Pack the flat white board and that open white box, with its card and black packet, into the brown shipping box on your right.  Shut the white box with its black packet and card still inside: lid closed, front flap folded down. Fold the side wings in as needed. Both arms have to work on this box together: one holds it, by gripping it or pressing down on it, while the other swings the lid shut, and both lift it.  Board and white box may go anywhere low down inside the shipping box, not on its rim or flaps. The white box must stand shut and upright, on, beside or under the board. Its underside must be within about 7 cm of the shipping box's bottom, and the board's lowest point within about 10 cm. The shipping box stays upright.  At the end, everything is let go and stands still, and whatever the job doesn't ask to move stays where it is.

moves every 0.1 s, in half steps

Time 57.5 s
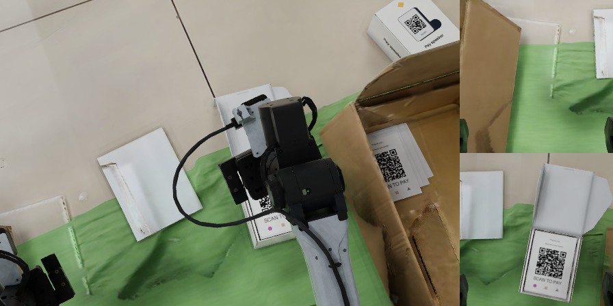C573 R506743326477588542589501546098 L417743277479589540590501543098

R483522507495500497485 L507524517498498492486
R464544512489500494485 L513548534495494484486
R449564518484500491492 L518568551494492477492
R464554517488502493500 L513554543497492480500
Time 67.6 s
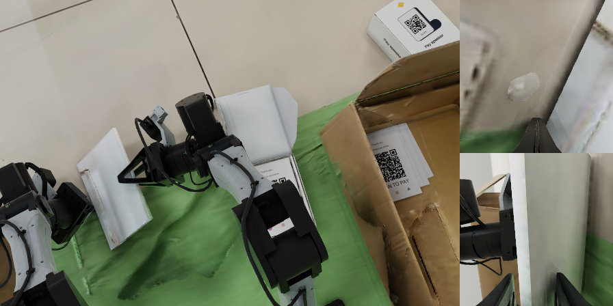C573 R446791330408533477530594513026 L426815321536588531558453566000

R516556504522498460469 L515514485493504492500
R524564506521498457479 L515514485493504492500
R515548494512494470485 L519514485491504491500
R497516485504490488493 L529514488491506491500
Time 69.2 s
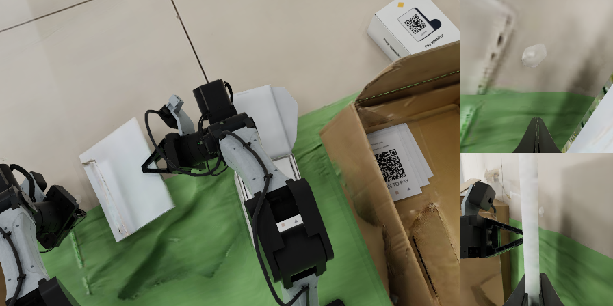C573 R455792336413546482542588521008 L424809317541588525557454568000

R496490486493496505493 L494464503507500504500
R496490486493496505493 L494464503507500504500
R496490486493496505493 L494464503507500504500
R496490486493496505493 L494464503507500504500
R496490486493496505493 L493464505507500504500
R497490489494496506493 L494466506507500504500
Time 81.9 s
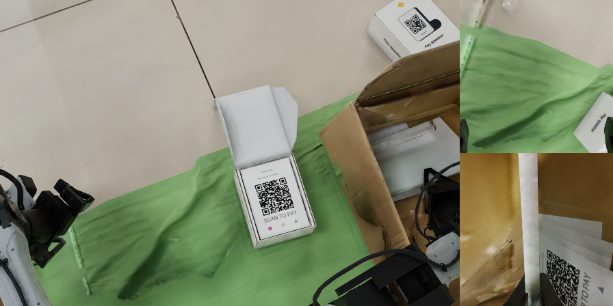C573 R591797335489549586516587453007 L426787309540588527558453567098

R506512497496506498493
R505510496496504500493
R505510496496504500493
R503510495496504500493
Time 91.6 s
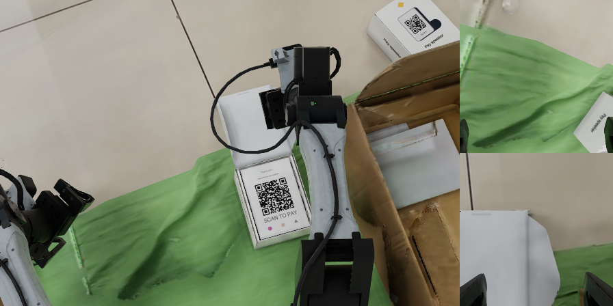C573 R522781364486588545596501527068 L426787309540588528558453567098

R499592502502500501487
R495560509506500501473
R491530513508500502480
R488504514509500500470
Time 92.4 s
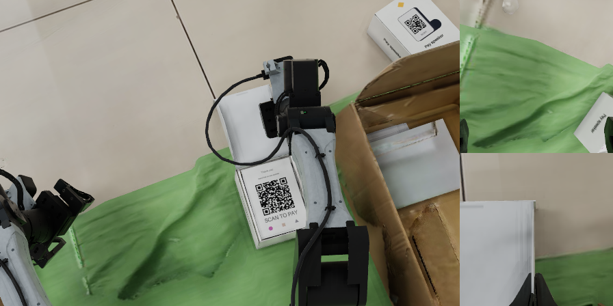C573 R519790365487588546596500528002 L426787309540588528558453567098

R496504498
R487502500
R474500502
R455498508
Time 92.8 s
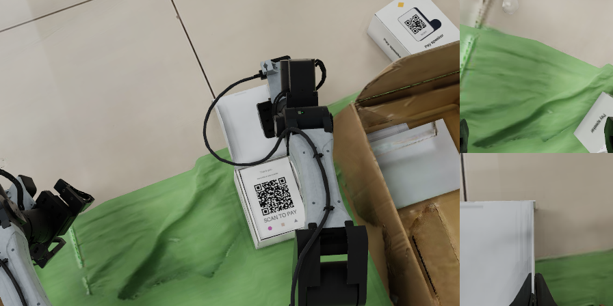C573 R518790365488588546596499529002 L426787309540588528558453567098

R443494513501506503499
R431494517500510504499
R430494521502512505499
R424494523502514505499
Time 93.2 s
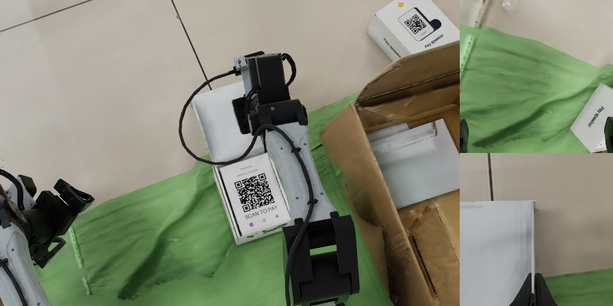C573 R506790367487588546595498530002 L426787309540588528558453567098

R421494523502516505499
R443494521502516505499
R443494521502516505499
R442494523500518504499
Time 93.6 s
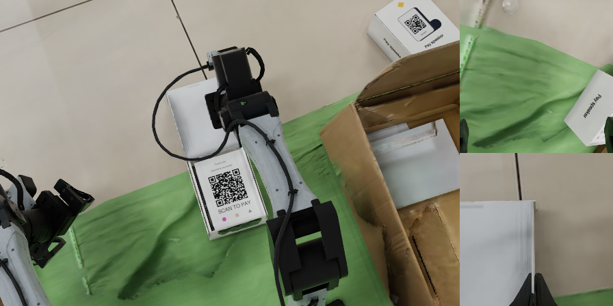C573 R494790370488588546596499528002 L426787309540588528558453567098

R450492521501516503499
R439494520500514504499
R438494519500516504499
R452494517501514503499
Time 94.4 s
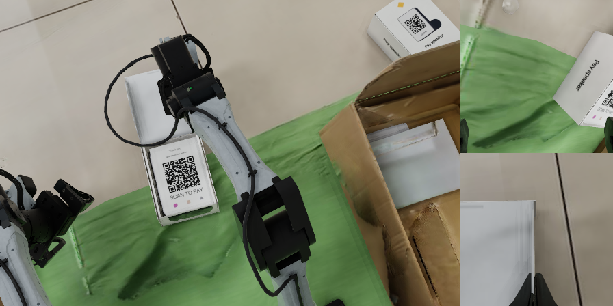C573 R473790376489588547597499525002 L426787309540588528558453567098

R460500510500512504517 L504498518505500496493
R486500504501512503517 L508496536511500492493
R506470501499512502521 L509496555515500490487
R512440504500510500509 L509502564515500485491
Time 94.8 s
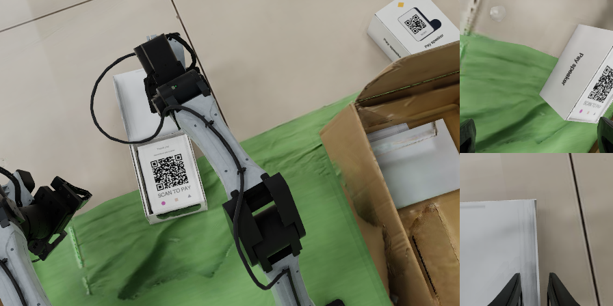C573 R468788377489588547597500522023 L426784313541585532557448564085

R515420506498508508500 L513510568513502484487
R522424501493506512500 L516514568512502482491
R536464492480502524500 L517514566512500482487
R544492490474500536500 L517510566514500483491
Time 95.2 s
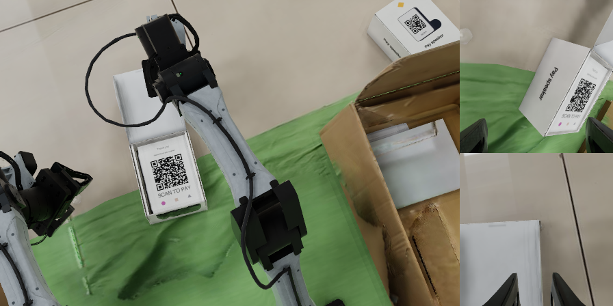C573 R469775379482587547597508522025 L428784322547580538554440559068

R548508492470498543493 L516510568514500483487
R540504490472496548493 L517510570514502483491
R526500485474492552493 L516510572514502483487
R518502483477490556500 L515510569514502483491
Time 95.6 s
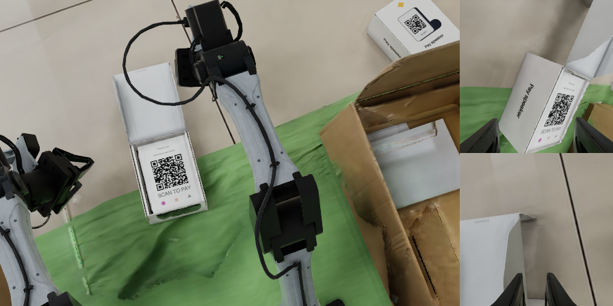C573 R478778380466587535594530517017 L429783332551574544551433553052

R520514484477490556500 L516510568515502481487
R523518487480490558500 L516510568515500481492
R522526494484490559494 L517512569515500481487
R521538495486490560494 L517512570514502483491
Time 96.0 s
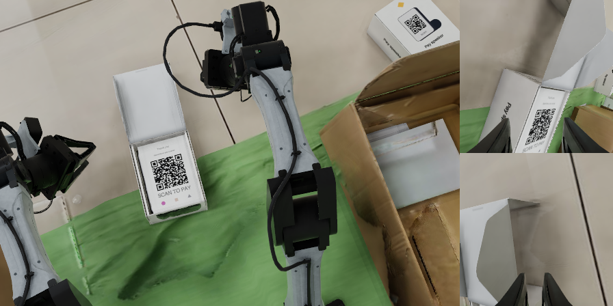C573 R485783378445580524583554512013 L431783340556566549546425548036

R509546496485490562495 L516512572514502483487
R499556497483488561500 L514510571515502481492
R484562496483488561500 L516512568515502481487
R474560493483488561500 L516512568515502481491
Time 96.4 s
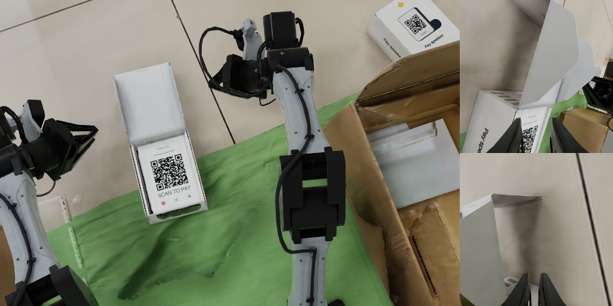C573 R487794379426565515567574507009 L432782350561559554541419541019

R471548491485490558500 L517512566514502483488
R472536494487492554500 L515512560513502484492
R476524494488494548500 L513512552512502486500
R485510494492496536500 L509514539508502489500
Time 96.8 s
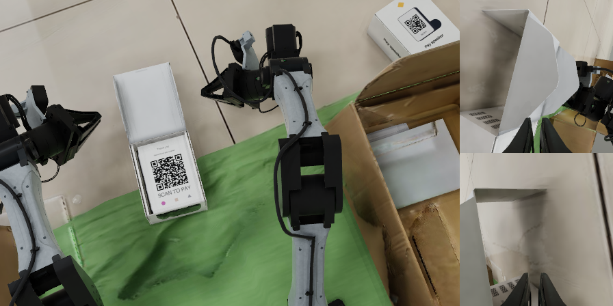C573 R483801378413549508550587503009 L434781357564552557537414536008

R489508494492498532491 L507516533507502490492
R494510494491498529491 L506518531505502491492
R495516493490498527500 L508518532505502491500
R497522489488500526500 L509520530505504491500
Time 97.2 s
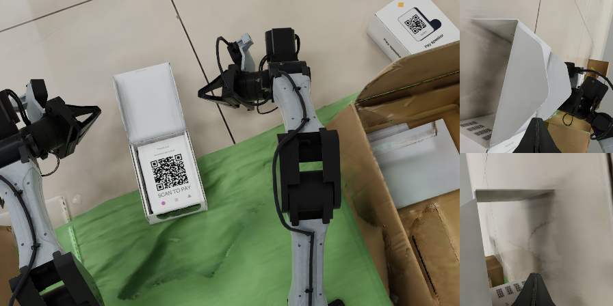C573 R481803378409541507541591503000 L434781360565548559535412533000

R499518490487500525500 L510522528504504493500
R499516490489500524500 L508522527504502493500
R498514495489498524500 L509522525504502493500
R501510494492500519500 L507522520504502493500
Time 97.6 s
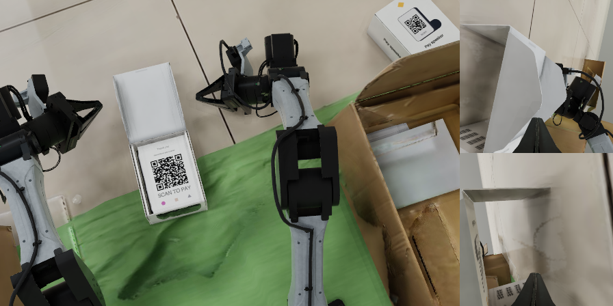C573 R479806378406535505535594500000 L435780363566546560534411531000

R504506493491500516500 L507524517501502494500
R506498494493500512500 L506528515
R507498492494500511500 L505528512
R507500492494500511500 L505528512
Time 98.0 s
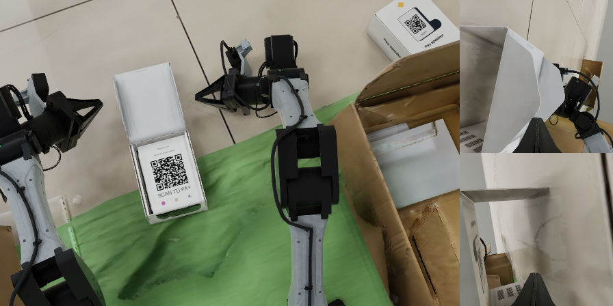C573 R479806378406533505533594499000 L435780363566545560533411531000

R507500492494500511500 L505526512
R507500492494500511500 L505526512
R507502490493500510500 L505526512
R507502490493500508500 L505526512
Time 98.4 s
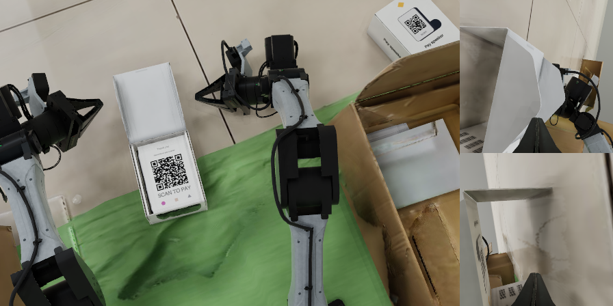C573 R479805378405532505532595500000 L435781364566545560533411531000

R507504492493500508500 L504522509
R505504491494500506500 L503512506
R505506491494500506500
R505506491494500506500 L501492503
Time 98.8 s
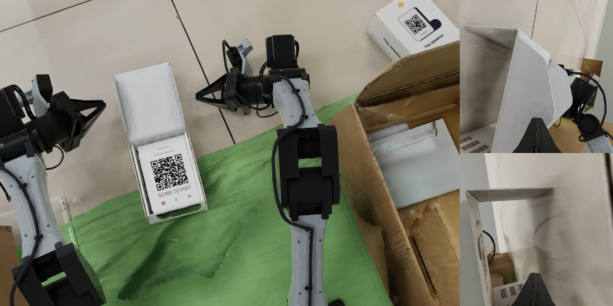C573 R479805378405532505532595500000 L436784364567545559532411532000

R505506491494500506500 L499494502
R505506491494500506500 L500496500
R505506491494500506500
R505506491493500505500
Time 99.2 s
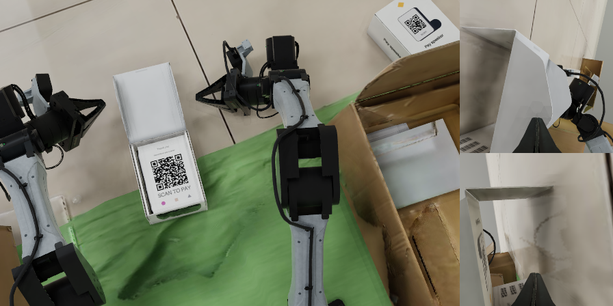C573 R479805378405531505531595499000 L436784365567544559532410531000

R506504494495500504500
R504504497
R502502496
R502502496
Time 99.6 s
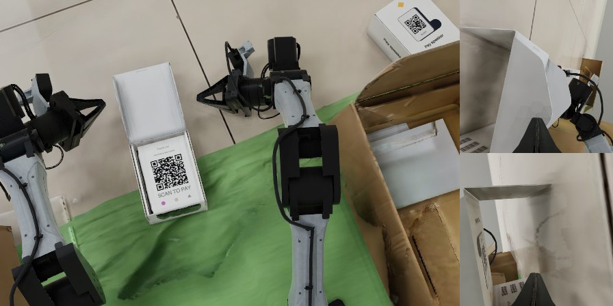C573 R480806377405530505530595498000 L436784365567544559532410531000

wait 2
R502502496
R502502496
R500502496 L514520499500496500500
R500502496 L528542499500492500500
R500502496 L540536501500492500500
L540498515506492506500
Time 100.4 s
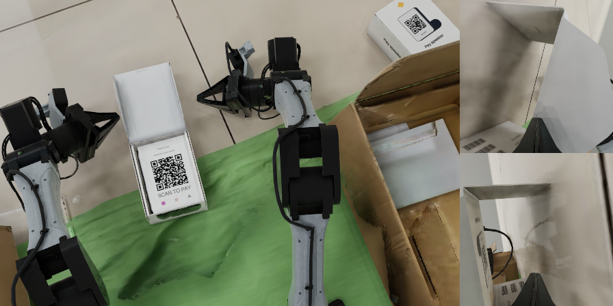C573 R480806377405529504529596498000 L442796362569545556527411537000

L517458523515494510500
L498444520517494511500
R491502500 L480450482513496509500
R481502501498498499500 L469462449509500509500
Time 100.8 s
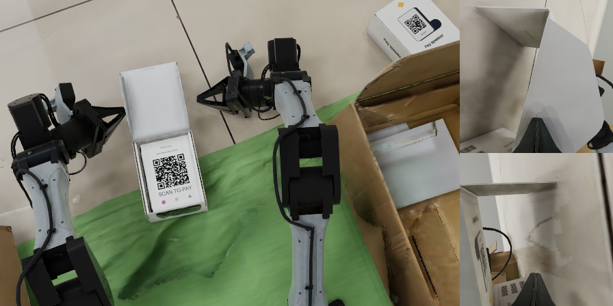C573 R480806377404529504529596497000 L444793363568544558529410534000

R476502503 L466468432505502507500
R474502506500496500500 L483468422508510507500
R467502507 L505474414508516507500
R461500509503494499500 L528482406507522504500
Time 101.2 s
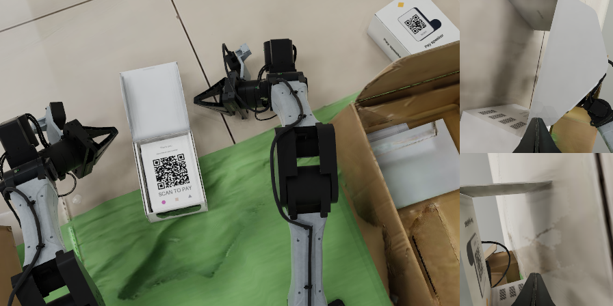C573 R478808377404529503529596495000 L441792352569545557531411532000

R467494510504496500500 L527480428505518503500
R470490513507496499500 L528480427507518504500
R470492513507496499500 L531482421507520504500
R467494514505496498500 L535484405505522503500
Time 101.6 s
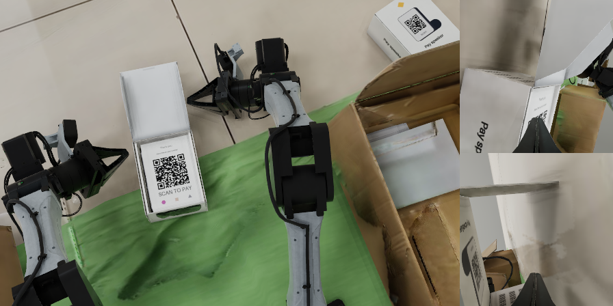C573 R474808377404529501529596496000 L447793341574545550534411529000

R471494512505496498500 L527482428505518503500
R469494511505496498500 L529492429506516501500
R469492511505496498500 L533504427506514501500
R467492511505496498500 L538512421504514500500
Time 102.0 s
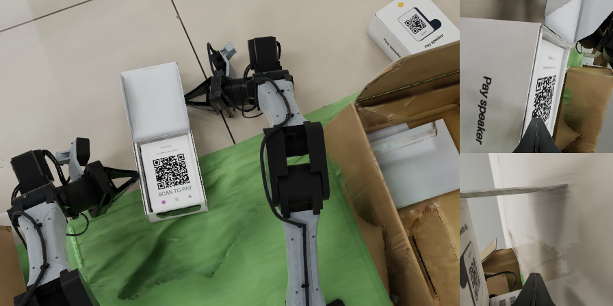C573 R471808377404529499529596496000 L452795331578544544536410526000

R459490509505494498500 L527530442504510502500
R453490507505492498500 L515546465508506502500
R451488507505492498500 L502568476505502503500
R450486505505492498500 L496594478499500506500
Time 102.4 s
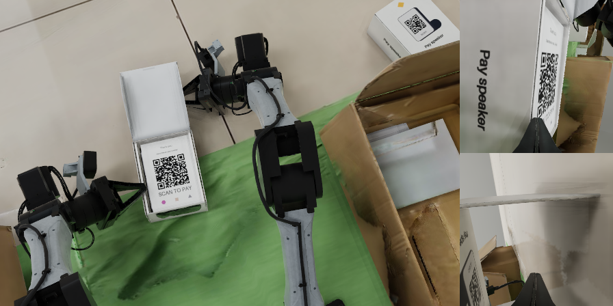C573 R465807377404528496528596499000 L454797327581536545533407515000

R464460503 L494592478490500510500
R477432506502498501500 L494590478482498513500
R486430509 L493590476475496516500
R493408501 L491590475473496517500
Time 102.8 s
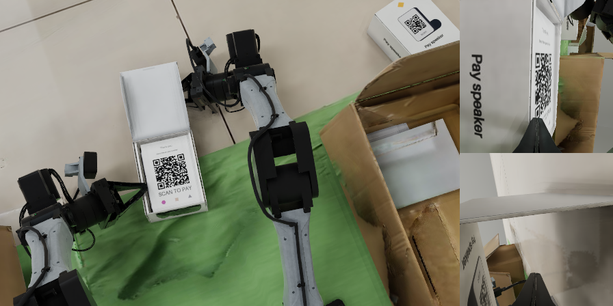C573 R462805377404528494529596496000 L455797327583531546530405510000

R494382494506500501500 L491590475472496519500
R494382494511500501500 L491590475472496519500
R496370482512498502500 L491590475472496519500
R501370469512498502500 L491590475472496519500
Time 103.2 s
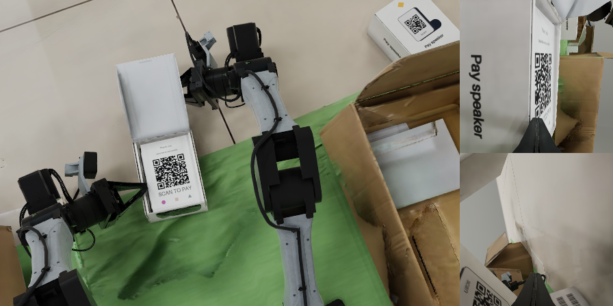C573 R463795376404528494529596496000 L455797327583530546530405509000

R501390469509498500500 L491590475472496519500
R504398454508498502500 L491590475472496519500
R508406443508500502500 L491590475472496519500
R507420445508500502500 L491590475472496519500
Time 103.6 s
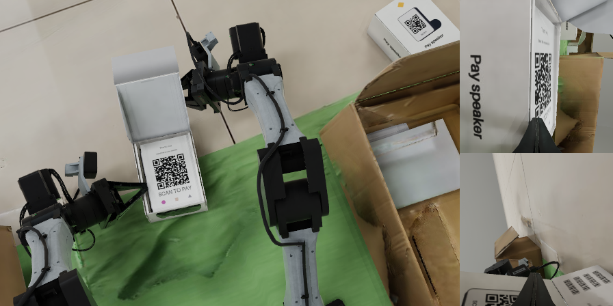C573 R464785369404528493529596495000 L455797327583530546529405509000

R510424439511498501500 L492576473472496519500
R513430434512496502500 L492564473472496519500
R512446440511494501500 L491562475472496519500
R512456431512492499500 L491550475472496519500
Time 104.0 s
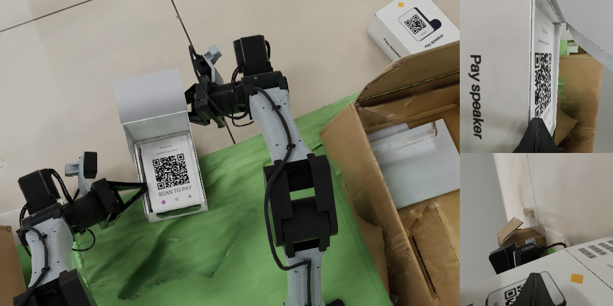C573 R466780359404528492529596496000 L455797327583531546530405510000

R513464425512490499500 L491538475472496519500
R513470430510492499500 L493536476473496520500
R512474436511492497500 L471514469474492518500
R512482440512494495500 L452494463477490517500
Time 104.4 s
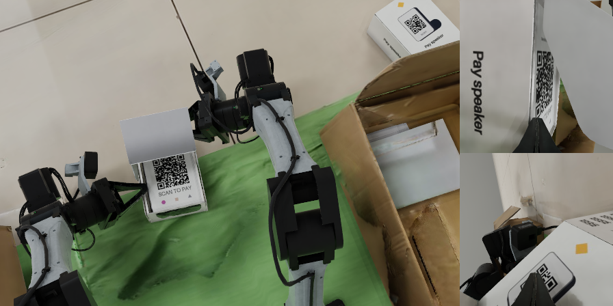C573 R468780350405529489530595498000 L455797326582535545532406514000

R514488441511496492500 L444482461478490515500
R515504438510504490500 L447476480483492514500
R517518439512510486500 L464468499490496510500
R516538445513514484500 L480466516493500508500
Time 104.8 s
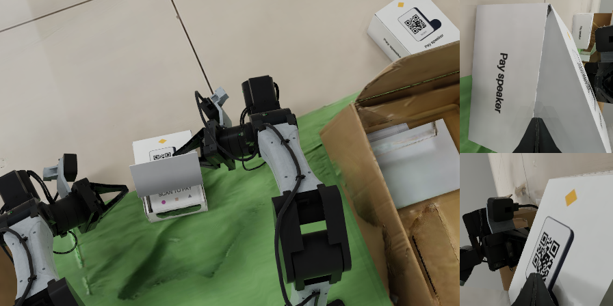C573 R471784337406532489533594495000 L446793326578541548536409520000

R513548464517516486500 L489472521493502505500
R507530492519514490500 L494490511492502502500
R506536501518512487500 L499502511488504501500
R508540507521512486500 L499508511487504500500
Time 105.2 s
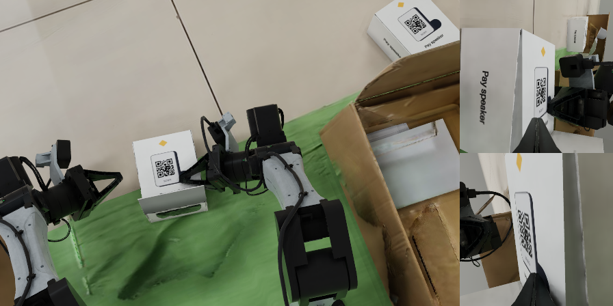C573 R473793331407536494536593493000 L444788330578541547537409519000

R508540502518510487500 L498506512488504501500
R512502486516514491500 L526514512490504501500
R517476468511518488500 L554528509490504501500
R517474468505518487500 L555532507490504501500
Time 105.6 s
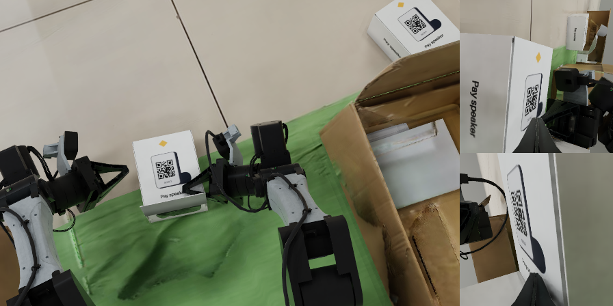C573 R474794325407537500537593496000 L449789333580541544536409520000

R517464464506518489500 L544538508492502502500
R518460458507518492500 L522538510495498504500
R517472464507514492500 L508532507495496504500
R518482458506510494500 L502546501495494504500
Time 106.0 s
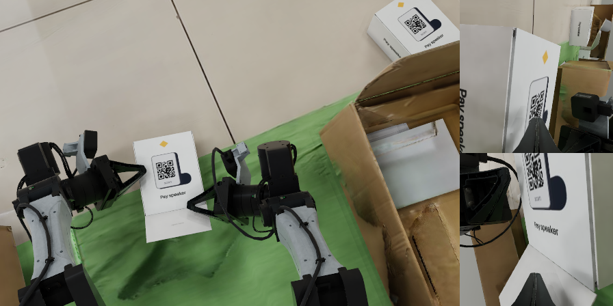C573 R477789318408538505538592495000 L454793335581541543536409520000

R518496450504508493500 L497556501495496504500
R516506450501506494500 L499554497494496503500
R514526462504506493500 L499542497494498503500
R512550477506504494500 L497534496493498505500
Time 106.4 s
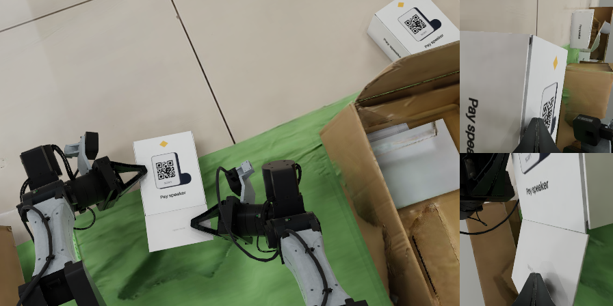C573 R478791308408539505539592493000 L455796336580540544536408518000

R511558483506504494500 L498534492490498506500
R504564509510504494500 L498534492488498505500
R497564535516504495500 L499534490488498505500
R496548541520504497500 L499534490488498505500
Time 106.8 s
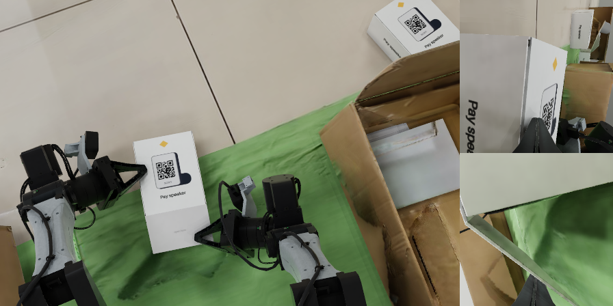C573 R479804305409540503540591486000 L455796336580540544536408517000

R496528550522504496500 L499534490488498505500
R492506561524504497500 L499534490488498505500
R488500569522504498500 L499534490488498505500
R488496573518504496500 L499532490488498505500
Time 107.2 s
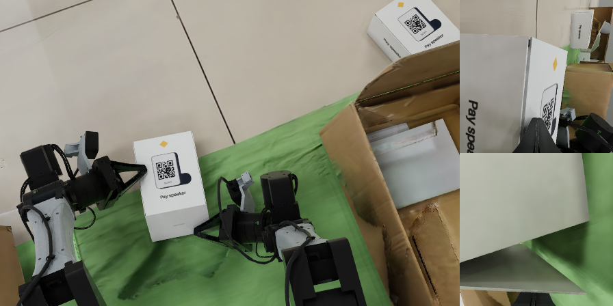C573 R478808310408540504539591489000 L455796336580540544536408517000

R488494573518504496500 L499532490488498505500
R489494571516504495500 L499530490489498503500
R512492532512504482500 L494506490489498503500
R534486496510502469500 L491484488489498503500
